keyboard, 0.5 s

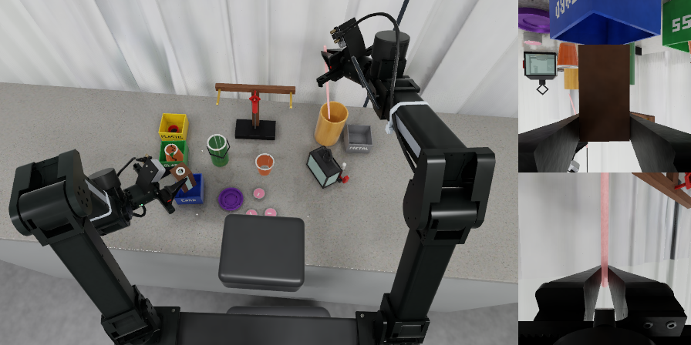R 161 578 607, -53 34 78, -82 4 -58, 7. L -211 790 389, 72 30 63, -66 0 76, 42. Camera 920, 0 89 45, 100 0 0

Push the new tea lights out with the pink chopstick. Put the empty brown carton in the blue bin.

R> d21 f28 w31 k1 e4 l2 x7 L> d2 f52 w1 x10
